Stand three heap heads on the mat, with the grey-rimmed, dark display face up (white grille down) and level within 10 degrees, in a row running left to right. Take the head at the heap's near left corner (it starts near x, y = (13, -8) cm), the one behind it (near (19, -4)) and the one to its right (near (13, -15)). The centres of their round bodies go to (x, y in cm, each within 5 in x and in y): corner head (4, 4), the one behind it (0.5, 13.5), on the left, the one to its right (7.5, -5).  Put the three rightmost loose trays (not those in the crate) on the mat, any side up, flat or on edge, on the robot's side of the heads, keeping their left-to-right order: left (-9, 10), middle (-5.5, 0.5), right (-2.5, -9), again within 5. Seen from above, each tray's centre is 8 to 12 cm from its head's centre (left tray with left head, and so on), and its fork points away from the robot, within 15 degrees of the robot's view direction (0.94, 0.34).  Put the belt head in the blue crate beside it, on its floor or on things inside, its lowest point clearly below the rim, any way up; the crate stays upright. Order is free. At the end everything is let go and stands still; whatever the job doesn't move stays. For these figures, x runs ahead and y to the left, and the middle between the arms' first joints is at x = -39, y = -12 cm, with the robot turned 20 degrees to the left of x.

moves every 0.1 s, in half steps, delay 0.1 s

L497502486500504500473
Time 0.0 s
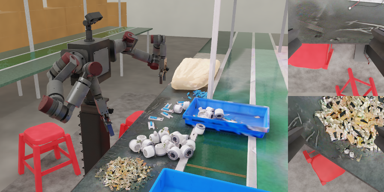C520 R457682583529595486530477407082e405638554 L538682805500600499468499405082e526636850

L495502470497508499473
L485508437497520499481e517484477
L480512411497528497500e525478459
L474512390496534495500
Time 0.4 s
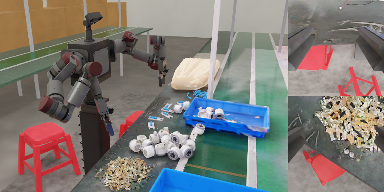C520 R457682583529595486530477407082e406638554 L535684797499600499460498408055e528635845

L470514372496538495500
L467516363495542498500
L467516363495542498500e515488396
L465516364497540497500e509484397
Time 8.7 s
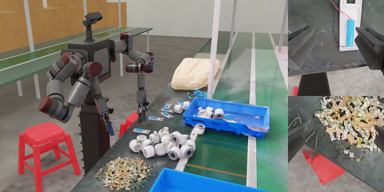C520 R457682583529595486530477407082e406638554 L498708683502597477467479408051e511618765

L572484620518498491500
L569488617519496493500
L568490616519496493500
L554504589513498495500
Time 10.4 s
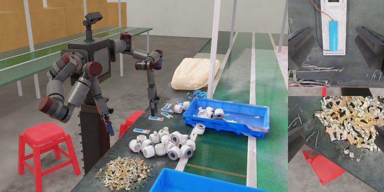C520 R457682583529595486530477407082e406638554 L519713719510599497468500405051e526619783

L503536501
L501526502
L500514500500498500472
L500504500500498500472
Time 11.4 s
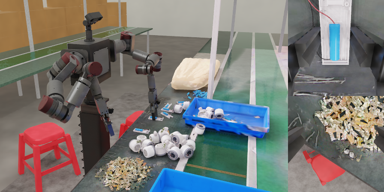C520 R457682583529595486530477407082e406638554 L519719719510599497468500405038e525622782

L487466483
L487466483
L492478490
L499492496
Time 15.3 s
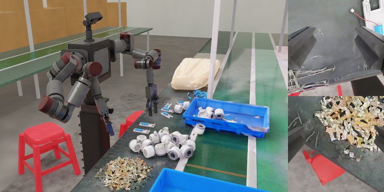C520 R457682583529595486530477407082e406638554 L518708712508600494439500420051e524615779

L596486603500538500500
L592488600500534500500
L571506578500524500500
L552522555500516500500
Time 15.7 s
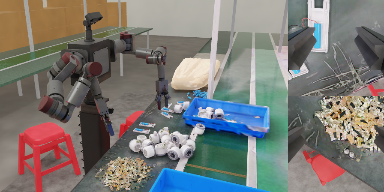C520 R457682583529595486530477407082e406638554 L536705732506600492419500441051e535615801

L527532526500508500500
L509534507
L500520500
L500506500
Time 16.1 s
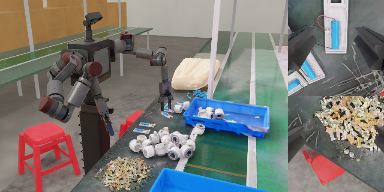C520 R457682583529595486530477407082e406638554 L540711736505599491416500446051e536617807

hold
hold
hold
L499508498
L499518498
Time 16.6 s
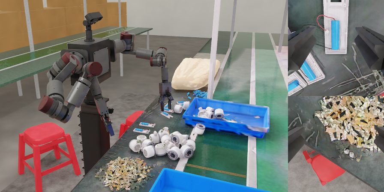C520 R457682583529595486530477407082e406638554 L540711736505599491416500446051e536618807

L499532498
L501540497
L499534498
L499526498
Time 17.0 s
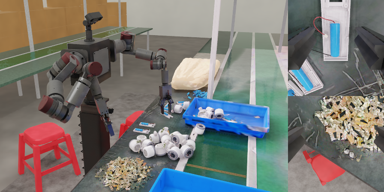C520 R457682583529595486530477407082e406638554 L541717736505599491416500446051e535620806

L499512498499500498472
L500504500499500498472
L500500500500500500481
L500500500500500500486
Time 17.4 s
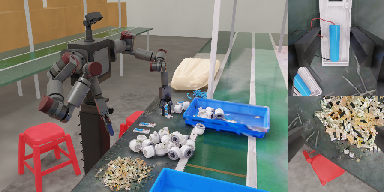C520 R457682583529595486530477407082e406638554 L541720735506599491416500446038e535622806

L500500500500500500486
L501500502500500500486
L490486497
L485472493
L483468494
L482466492
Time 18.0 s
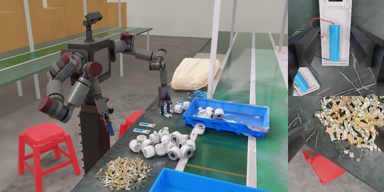C520 R457682583529595486530477407082e406638554 L539717735506599491416500445038e535621806

L490478495
L497492499
hold
hold
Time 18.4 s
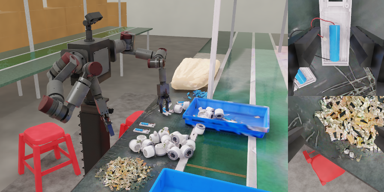C520 R457682583529595486530477407082e406638554 L537714734506599491416500446038e535619805

hold
L488500492500492500490
L477500485500482500490
L450498467500464500490
L428496454500446500490
L409498444500440500490
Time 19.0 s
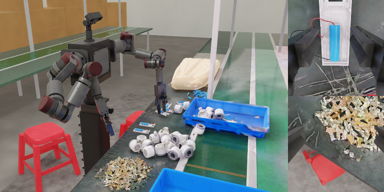C520 R457682583529595486530477407082e406638554 L530713730507599493432500427038e533620799

L403500440500436500490
L431516457500458500490
L459530475500482500490
L481532490500492500490
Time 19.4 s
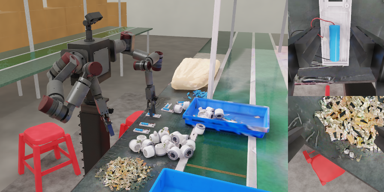C520 R457682583529595486530477407082e406638554 L515715720510599496464500407038e526622784

L490530497e489526498
L498518501501500502515e494520502
L498506501501500502515
L500500500500500500512
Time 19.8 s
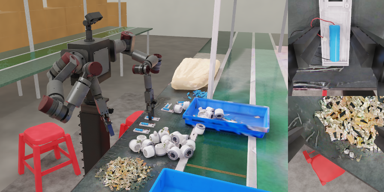C520 R457682583529595486530477407082e406638554 L513720720510599496466500406044e524626783

hold
hold
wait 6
R508502510498496501494 L498488501
R515504518494490502494 L496476501
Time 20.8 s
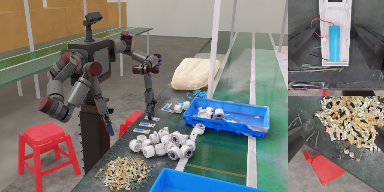C520 R457682583528595486530477407081e407638555 L513719720510599496466500406051e525625783

R537508542488478502500 L501458515
R554510561484468504500e609502541 L506444528
R575512583480458503500e629496561 L521446556
R587512592474452503500 L530454583
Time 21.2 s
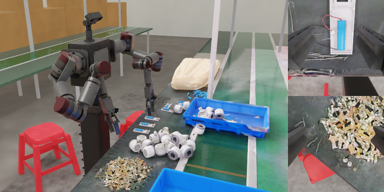C520 R464685592528594482547470417077e423640562 L513711724509599496465500406051e528622787

R591514601474450505500 L539458601503498501500
R589514602474450505500 L544458607
R586514600474452505500 L545458609e528496611
R583516599474452505500 L543458612501498502500e519498616
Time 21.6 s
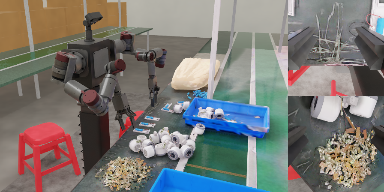C520 R482688610531591474574459446077e445640580 L520701744509600497465501406051e535619805

R576518598477454506500 L540460613
R573518595477456506500 L542458613
R569516590479460506500 L538464597
R566516587481462505500 L533470584501496502500
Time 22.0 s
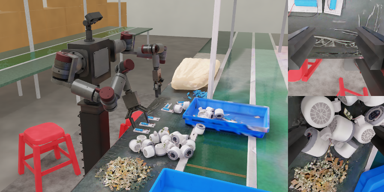C520 R498692629536588469588457482077e454643602 L528693766508600498465500406051e537617827

R565516583481462505500 L521478558
R561516580481462505500 L514486538e492508535
R559516574482466504500 L506494517e495516515
R557518567484470504500 L500502504
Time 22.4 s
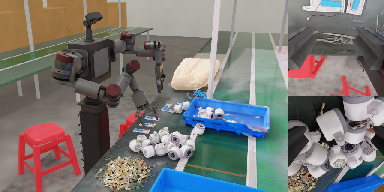C520 R512695644542585467591461514077e456645618 L532689777507600498466500406051e536616838

R546526545488478502500
R538532527492484501500
R525528506496492501500e482524520
R518524496e476530515
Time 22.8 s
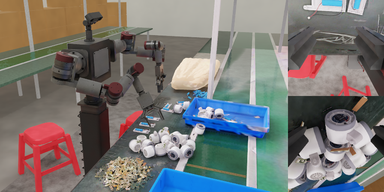C520 R521700652545583467588464531077e456646627 L532689777507600498466500406051e536617839

R502520495
R499508498
hold
hold
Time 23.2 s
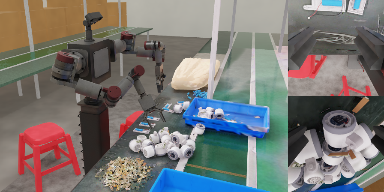C520 R523703651545583467588464530077e453649628 L532689777507600498466500406051e536617839

R506510498
R509520497
R516534492
R521542488502500499500e479524506
R520542486e477526508
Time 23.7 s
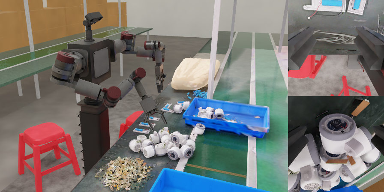C520 R526707651546583468588463531077e452650628 L532689777507600498466500406051e536617839

R514544486
R513534489
R511524490
R506512493500500500460
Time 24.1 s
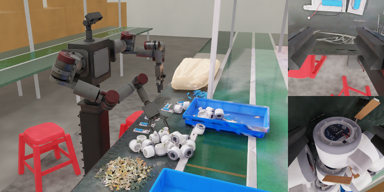C520 R529715648546583468588463530077e449654629 L532689777507600498466500406051e536617839

R501504497500500500460e493504509
R500500500500500500469e495504510
R498502501501500502477
R500502500500500500477
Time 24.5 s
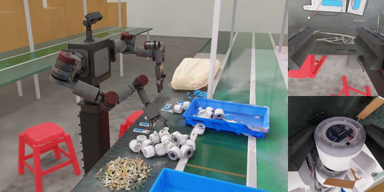C520 R530716647546583468588463530059e448655629 L532689777507600498466500406051e536617839

R500500500500500500477
R498490507
R495482510
R492466520
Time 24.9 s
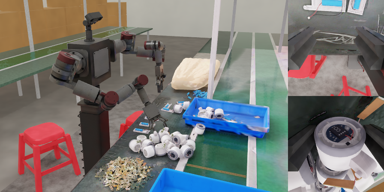C520 R529715647545583467588464530059e448654630 L532689777507600498466500406051e536617839

R491452529
R494458525e501490532
R496470518e496496529
R495488510
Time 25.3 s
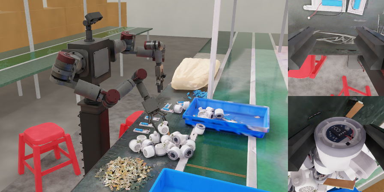C520 R528707652545583468588464530059e450652633 L532689777507600498466500406051e536617839

R500498504
hold
hold
R500498504507502502490
R499498509511502502490
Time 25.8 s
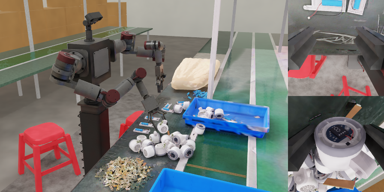C520 R528706653545584469588463530059e449652635 L532689777507600498466500406051e536617839

R501500519527504503490
R502500529541508506490
R502500535552510508490
R503500542558510508490e483518472
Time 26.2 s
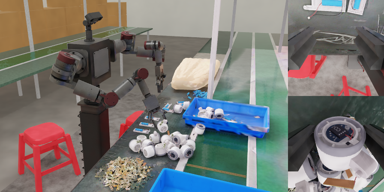C520 R528706659541590487590461518059e449653631 L532689777507600498466500406051e536617839

R503500542561512509490e480524473
R501502542563512509490
R501498542563510509490
R500500540561510509490
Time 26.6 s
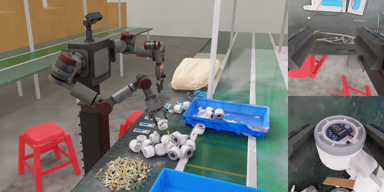C520 R529704669537590525593464494059e445657626 L532689777507600498466500406051e536617839

R501500542561512509490
R501500542561512509490
R501500542561510509490
R501500542561510509490
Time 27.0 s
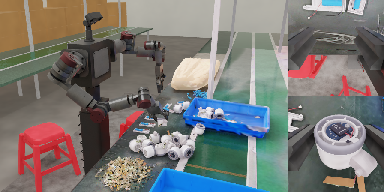C520 R529703678534572560594477474059e440661622 L532689777507600498466500406051e536617839

R500506540557510511490
R501510538553510510490
R501518525534508507490
R499526513518504504490
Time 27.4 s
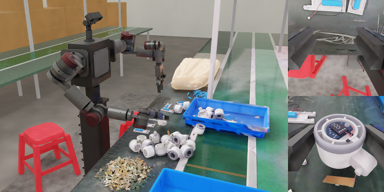C520 R530705686535547581593494463059e436664622 L532689777507600498466500406051e536617839

R498526505509502501490
R500522500
R500512500501500502518
R500504500501500502518
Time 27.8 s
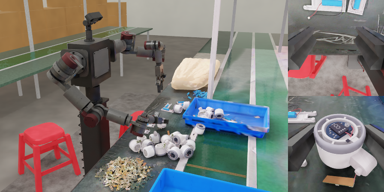C520 R529710687536543583592498461059e435664622 L532689777507600498466500406051e536617839

R502500499500500500516
hold
hold
hold
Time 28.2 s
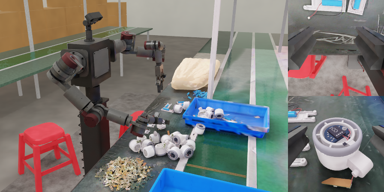C520 R530710687536543583592498461075e435664622 L532689777507600498466500406051e536617839

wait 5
R499490498
R499482496
R495464493
R494450489
R497460486498510501500
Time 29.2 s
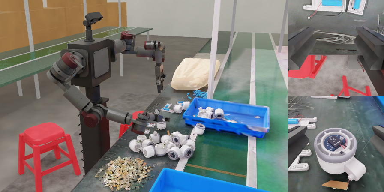C520 R530703686536542583592499461075e434665622 L532689777507600498466500406051e536617839

R500474483498520505500
R496488484498526507500
R498492484498530507500
R498498482499534509461
